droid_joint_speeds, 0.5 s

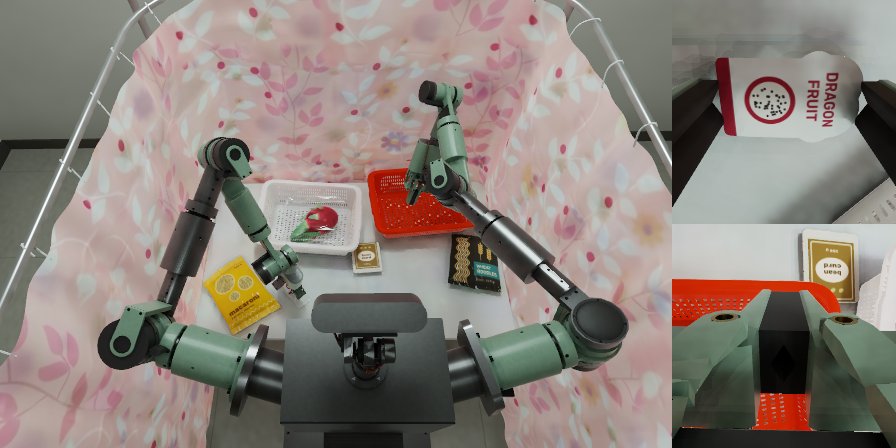R joints -6 107 -28 33 -33 -121 5, 530 -177 220, -41 26 -88, -2 96 29, 0. L joints -25 92 -145 126 99 52 88, 327 221 35, 16 14 -98, 73 65 22, 63. Camera -183 29 1303, 50 2 -87, 0 -100 -3

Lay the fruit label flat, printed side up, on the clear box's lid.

[0.00, 0.00, 0.00, 0.00, 0.00, 0.00, 0.00, 1.00, -0.26, -0.07, -0.14, -0.22, -0.70, 0.04, -0.03, 0.21]
